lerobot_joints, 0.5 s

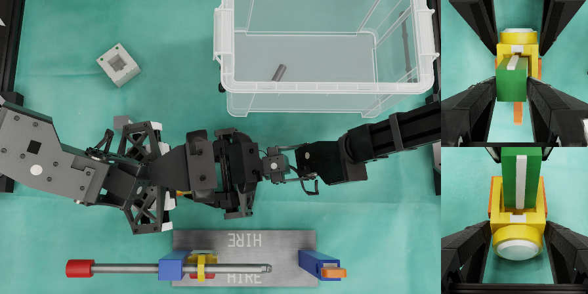R joints 7 35 32 1 -46 0, -69 57 30, -11 93 -34, 99 12 0, 42. L joints -15 4 28 14 44 -32, -72 87 98, 10 -29 -95, -99 -13 -6, 23. Camera -132 2 687, 19 1 -98, 1 -100 -1
{"right_j1.pos": 7.3, "right_j2.pos": 35.1, "right_j3.pos": 32.2, "right_j4.pos": 0.9, "right_j5.pos": -46.1, "right_j6.pos": -0.4, "right_grip.pos": 65, "left_j1.pos": -15.4, "left_j2.pos": 3.9, "left_j3.pos": 27.7, "left_j4.pos": 14.1, "left_j5.pos": 43.8, "left_j6.pos": -31.6, "left_grip.pos": 36}

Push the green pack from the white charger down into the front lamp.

{"right_j1.pos": 7.3, "right_j2.pos": 35.1, "right_j3.pos": 32.2, "right_j4.pos": 1.0, "right_j5.pos": -46.1, "right_j6.pos": -0.4, "right_grip.pos": 47, "left_j1.pos": -15.5, "left_j2.pos": 6.8, "left_j3.pos": 30.4, "left_j4.pos": 15.8, "left_j5.pos": 38.8, "left_j6.pos": -33.8, "left_grip.pos": 19}
